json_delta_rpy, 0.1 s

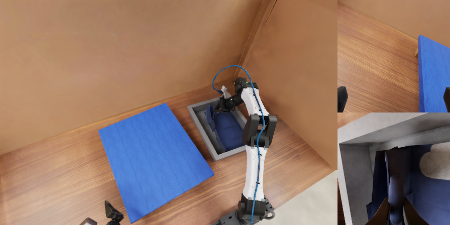R 496 -419 94, 37 45 -81, -18 -82 -54, 12. L 226 278 172, 96 17 -23, 25 -90 36, 94. Camera 30 85 905, 55 -25 -80, -41 -91 0

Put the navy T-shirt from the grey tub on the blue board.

{"right": {"position": {"x": -1.1, "y": -5.8, "z": -4.0}, "rotation": {"roll": 0.8, "pitch": -0.5, "yaw": -0.3}, "grip": 0.00}}
